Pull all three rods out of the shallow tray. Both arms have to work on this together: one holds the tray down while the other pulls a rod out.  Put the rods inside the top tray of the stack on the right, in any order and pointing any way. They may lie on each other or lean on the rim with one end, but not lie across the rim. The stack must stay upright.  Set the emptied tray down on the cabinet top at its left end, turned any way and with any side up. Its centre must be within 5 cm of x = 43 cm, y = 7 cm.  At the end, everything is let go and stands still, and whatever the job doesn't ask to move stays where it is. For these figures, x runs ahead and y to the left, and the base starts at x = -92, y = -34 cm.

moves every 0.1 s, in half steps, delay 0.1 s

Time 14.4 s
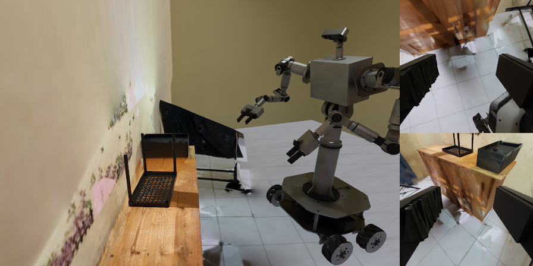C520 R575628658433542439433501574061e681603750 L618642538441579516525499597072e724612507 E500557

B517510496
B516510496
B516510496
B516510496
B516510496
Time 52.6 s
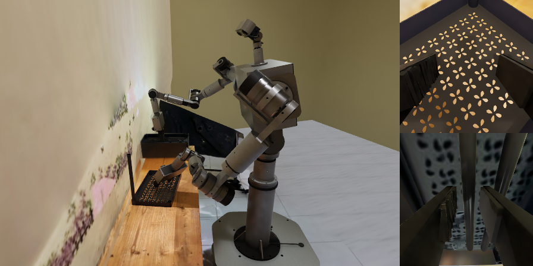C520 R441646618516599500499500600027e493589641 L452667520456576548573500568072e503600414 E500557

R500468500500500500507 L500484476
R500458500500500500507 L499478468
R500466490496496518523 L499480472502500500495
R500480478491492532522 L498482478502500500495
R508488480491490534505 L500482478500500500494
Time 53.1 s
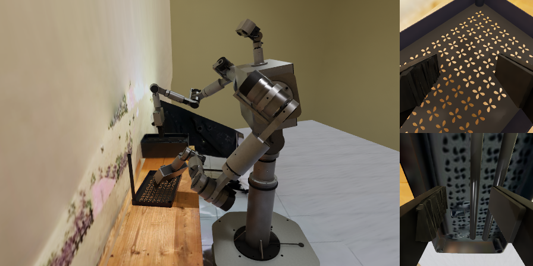C520 R441637615504600497496503600055e496590643 L452663513456576547574501568068e502599408 E500557

R508486480493490534500 L500484480500500500495
R510486480493490534500 L498484478500500500493
R510486478491490534500 L498484478500500500494
R510486478491490536500 L498482478500500500492
R512486480491490534500 L500482478500500500493
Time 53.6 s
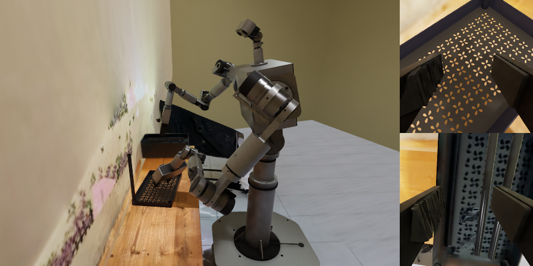C520 R441633610473596490486507599055e512595651 L452659507456576547574501568058e501598402 E500557

R512486480493492534500 L500484478500500500490
R512486480493492534500 L498484480502500498491
R510496488496494518500 L498490488
R508506500 L498498496
L500500500
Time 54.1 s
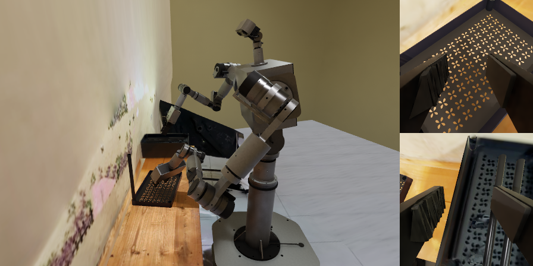C520 R443629605451585482477508597055e530598656 L452656502456577547574500568046e501598397 E500557

hold
hold
L494498494500492500500e508506504
L476500474500472500500e528522512
L463506443502448498500e552536521
L461514411502432496500e572544523
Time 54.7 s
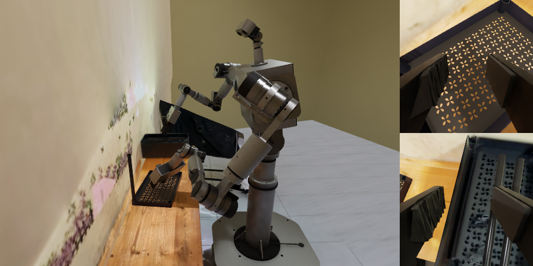C520 R443630605451585482477508597055e530598656 L447656496447576537558500582046e506601399 E500557

L474520392500426496500e578542525
L490522394500434496500e570534523
L501516434500460496500e544520515
L504508472500484498500e518508506
L502502496
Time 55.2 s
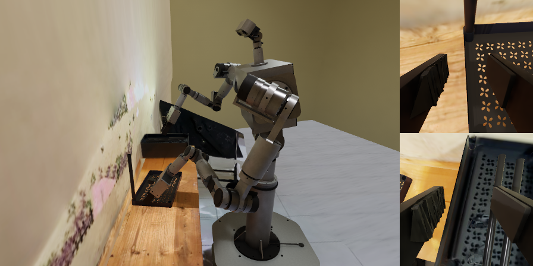C520 R443630605451585482477508597055e530598656 L443660475438578509515500599046e519608404 E500557

hold
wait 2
R496502490498498500500e498502496
R485506460494492504500e490508486
R469512417488484508500e482518472
R460516377482478510500e473524456
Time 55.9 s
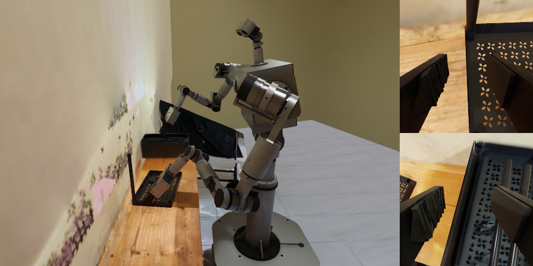C520 R439631597449582475471511595055e528600652 L443660475438578509515500599046e520609404 E500557

R456516343478474514500e465526443
R457510319478470518500e461526435
R461502295476466522500e453524423
R471492286478466526500e451520417
R483486284480468528500e449514415
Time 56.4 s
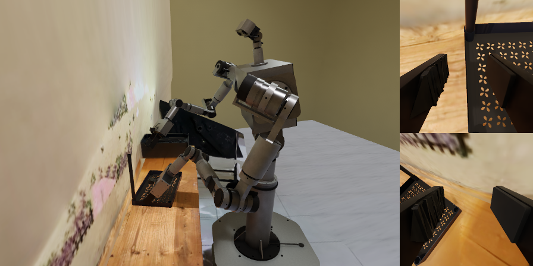C520 R428632548447564444443521579055e518605636 L443660475438578509515500599046e520609404 E500557

R495478292484468530500e449506417
R502472310486472530500e451500419
R512470332490474530500e457494427
R516472354492478530500e463492433
R518472382494482526500e471490444
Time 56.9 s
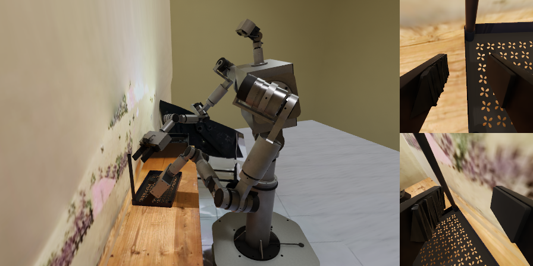C520 R428626502449542425421512561055e507606618 L443660475438578509515500599046e520609404 E500557

R515480416496488518500e477490458
R509488452498494510500e486494476
R504496484e494498492
R500498496
hold
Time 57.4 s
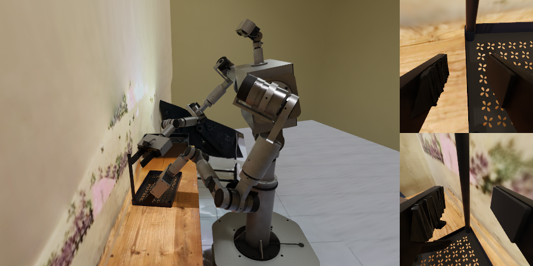C520 R430622487450534420416504554055e503605609 L443660475438578509515500599046e520609404 E500557

hold
hold
R496508492498500502495 L500504500500500500492
R492514482498500504495 L500508500500498500492
R490518480498502506500 L500510500
R490516480498502506500 L500510502
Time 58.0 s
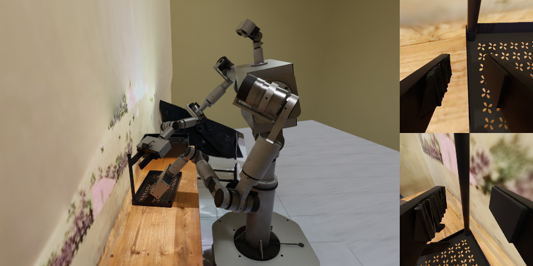C520 R428624484448531420416502555051e502604607 L443661475438578509513500599039e520609404 E500557

R492518478498500504500 L500510500500498502500
R490514480496500504500 L500510500
R490514482498502504500 L502510500e488496498
R490518482500502502487e498498480 L500512500498498500492e488496500
R490520482500500500487 L498514500498496502492
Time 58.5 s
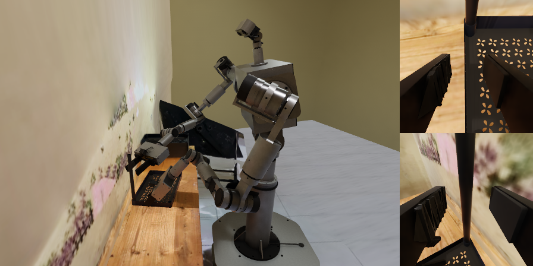C520 R426629479446528420417500556043e500603603 L443664475437578507512500599034e520609404 E500557

R490520484500500500495 L500516502
R492518486 L502516502500498500500
R496510492500498500491 L500512500500498500486
R498502498500498500491 L500508500500500500486
R498500500500500500466e506504496 L500504500500500500478e490496496
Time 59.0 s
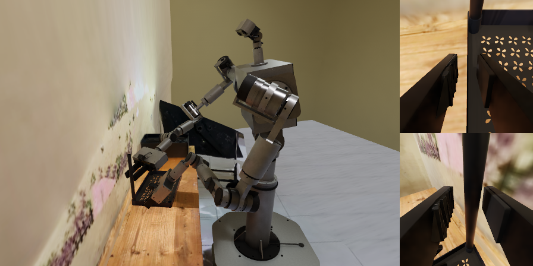C520 R426632475448528420416500555033e497601600 L442667475436577506509500600022e520609405 E500557

R500500500500500500468e510506494 L500502500500500500481e490496496
R502500500500500500489
R500502500500500500488
R500502500500500500488
hold
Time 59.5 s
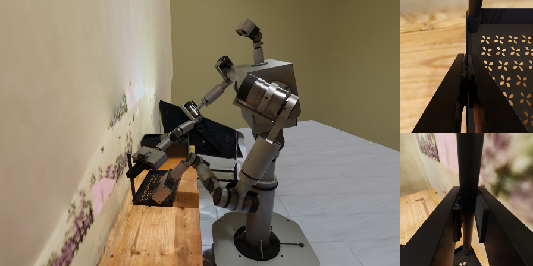C520 R424632476447527420416499555013e497601600 L443667476436577506509499600002e519608405 E500557

R500500500 L502502500
R500498500 L504504500
R500490500
R500482500
R498476502
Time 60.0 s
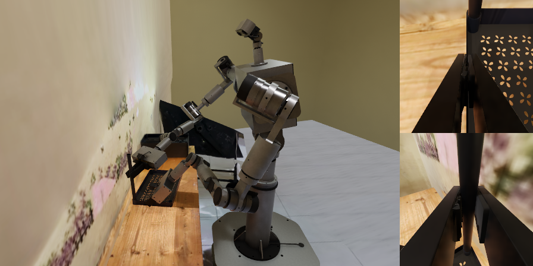C520 R425632476447529420416499555013e498602600 L443667476436577507510499599002e519608405 E500557

R500470500
R500478500
R498476500498502500508 L500504498e488496496
R498466498 L502506496e488496496
R498468498
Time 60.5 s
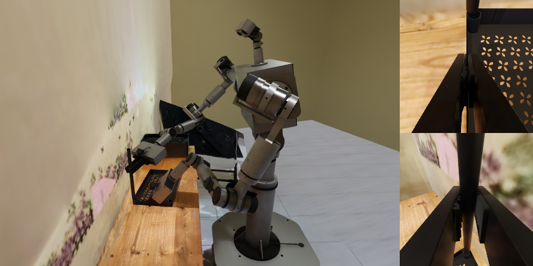C520 R424625476446528420417499556013e501603599 L443667476436577507510499600002e518608404 E500557

R500482500
R514474520508498490500 L504482484
R527458540520496480500 L506466468
R525442548520498478500e508500488 L507460464
R525442548520498480500e490490484 L507460462
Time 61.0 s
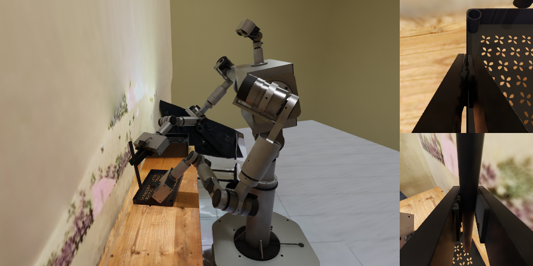C520 R429617482452541423416503554013e503603598 L444663472436577506511501599002e518607400 E500557

R527442548520498480500 L509462464
R527440546520496480500 L509460462
R527440546520496480500 L507460462
R527442546520496480500 L506458464
R527440544520496480500e459454459 L508460464
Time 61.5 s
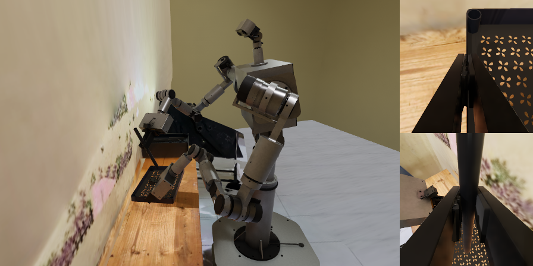C520 R439604494467566432415510552013e495597593 L446652462436577506511501599002e519606392 E500557

R527440544520496480500e463450453 L507460462
R518462520510498490500 L504478478
R500486502 L500494496
hold
hold
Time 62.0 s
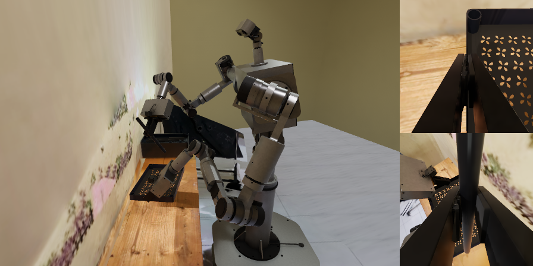C520 R442594502474575440415513552013e488589588 L447646455436577506510501599002e520605387 E500557

hold
L502506492e512502496
L506520474504498496500e540508483
L513536446508494494500e576512469
L515546414510492494500e607510457
L522552378506488494500e627502452
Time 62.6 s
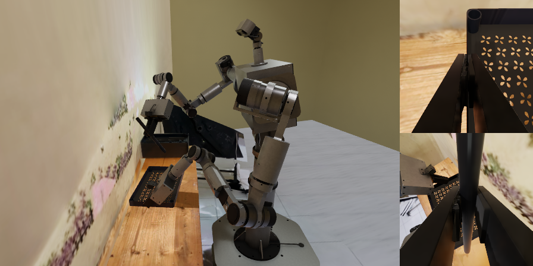C520 R442594502474575440416513552013e488589588 L448652446438578509508495600002e534606381 E500557

L528552344500484498500e639488454
L534542332494486500500e635476458
L540532330490486502500e622468465
L538520358490490502500e596468475
L529512408492494500500e560478487
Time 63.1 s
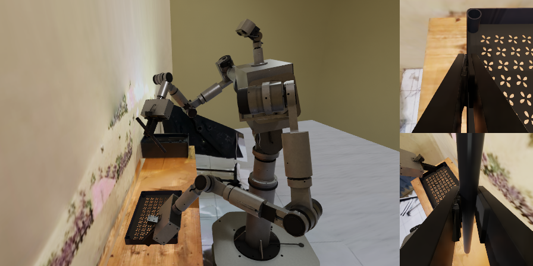C520 R442594502474575440416513552013e488589588 L456661406437577499498500600002e563603372 E500557

L514506464e522490494
L504502494
hold
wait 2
R496514520504504494500e496500512
R483550576514514482500e487504544
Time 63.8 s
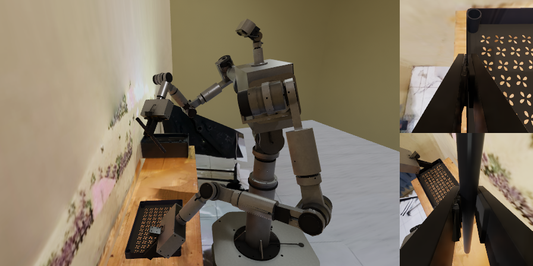C520 R443595502476576440416514552013e487589592 L458661400437577496495501600002e569600371 E500557

R474586646524528470500e481506584
R472610712535544459500e480504622
R487610758543554453500e485496644
R509594780545558453500e497488654
R531566777545558457500e507478650
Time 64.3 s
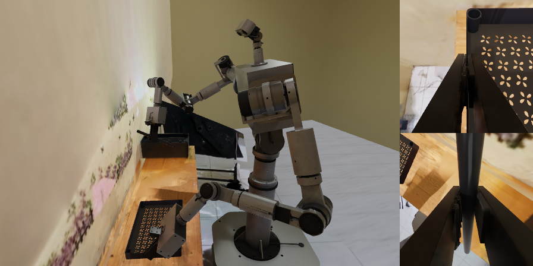C520 R440619551490596472446518582013e484588614 L458661400437577496495501600002e569600371 E500557

R545538747541554463500e516472632
R542514693533542471500e516472602
R530504615520526482500e511480560
R511500542508510494500e506492524
R502500508
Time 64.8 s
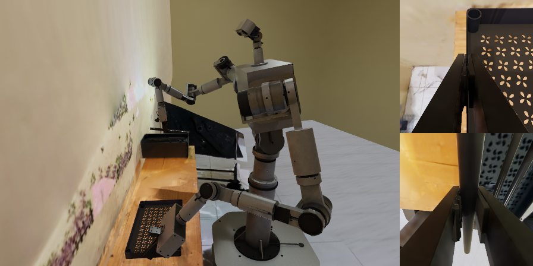C520 R449626601511599501484501599013e486583641 L458661400437577496495501600002e569600371 E500557

hold
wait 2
R492506506500504500500 L500504500
R484512512500508502500 L500508500
R482514514500508502500 L500510498
R480514516500508500500 L500510498
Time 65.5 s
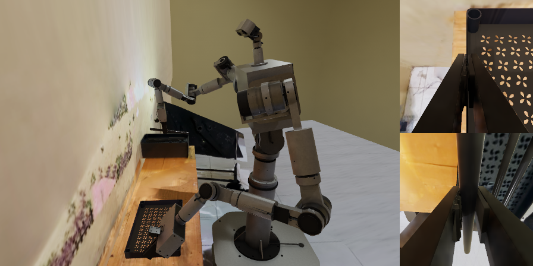C520 R447628602511599500488502599013e487583642 L457663400437577496496501600002e569600371 E500557

R480512514500506500500 L500508498
R482512514502506500500 L500508498500500502500
R482514514502508500500e502508490 L500510500
R480514514500508500500e502510490 L502510498
R480512512500508502500 L502510498
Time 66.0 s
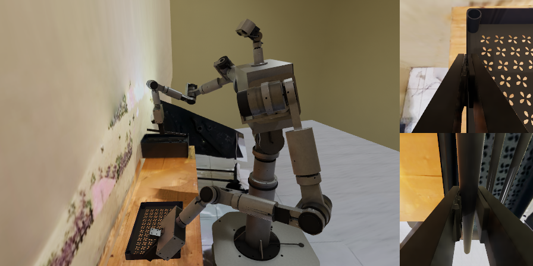C520 R442631607511599501494500600013e487583643 L457665401436577497496501600002e570600371 E500557

R482514512500508502500 L500510500
R488520510 L500506500
R496526504
R498528502 L500502500
R496526504500502500500 L500504500
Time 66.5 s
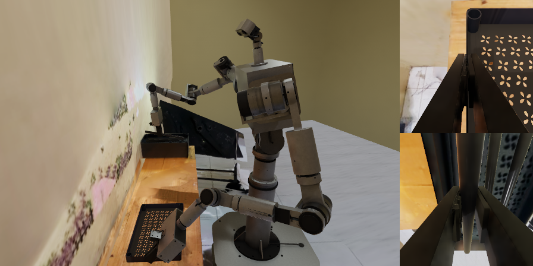C520 R438636609510600500499501600013e488584642 L458666401436577497496501600002e570601372 E500557

R496528504
R500520502e506514488 L500502498
R500514500e504512486 L500506500
R500514498 L500508500
R502508500500502498514 L500504500500500500518
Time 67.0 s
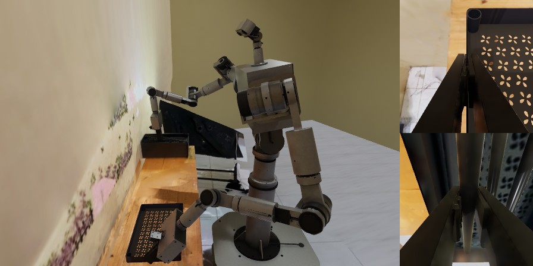C520 R438642610510599500499500600013e490586641 L458667401436577497496500600002e570601372 E500557

R500502500500500498513 L500502500500500500518
L500500500500500500505
hold
hold
hold
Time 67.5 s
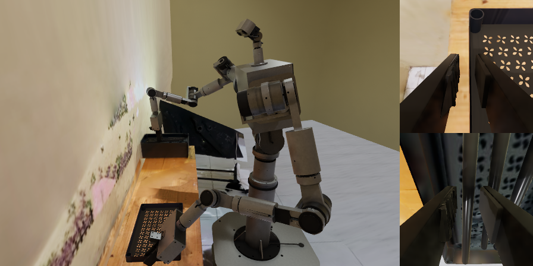C520 R438643610511599500500500600027e489586640 L457667401436577497496500600019e570601372 E500557

R500490500 L500488500500500500510
R500480500 L500476500500500500510
R500468500500500502507 L500462500500500500510
R500458500500502502507 L500452500500500500508
R506450500500502512519 L500452500500500490516
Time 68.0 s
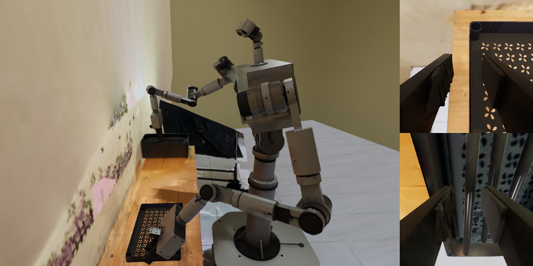C520 R438638609511599500499500600032e489586641 L457661400436577497495500600035e568600371 E500557

R516448500500500524517 L502454500500500478514
R522450504502498528514 L496448504502502474513
R524450506501500528510 L492448506502502474510
R512474504500500514500 L492470506502500488500
R504496504e506506498 L490486504
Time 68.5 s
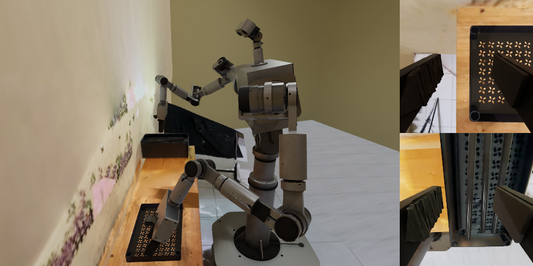C520 R442625608490600499499501600060e494586647 L459650400453588497495501600060e553601366 E500557

Re502506492
hold
hold
hold
hold
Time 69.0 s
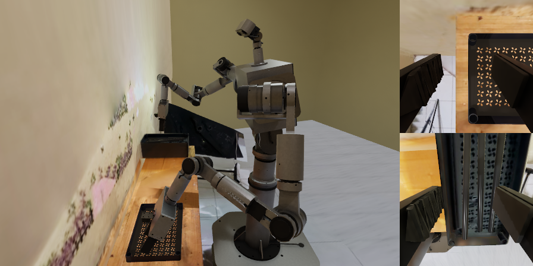C520 R442624610489599500500500600060e495586648 L458649401453588497496501600060e550601366 E500557

hold
hold
hold
hold
hold
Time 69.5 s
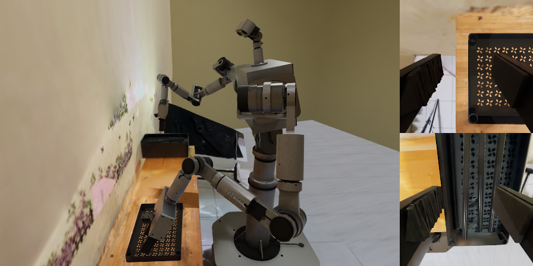C520 R442624610489599500500500600060e495586648 L458649401453588497496501600060e550601366 E500557

hold
hold
hold
hold
hold
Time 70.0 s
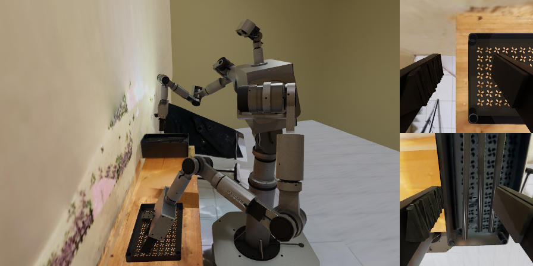C520 R442624610489599500500500600060e495586648 L458649401453588497496501600060e550601366 E500557

done
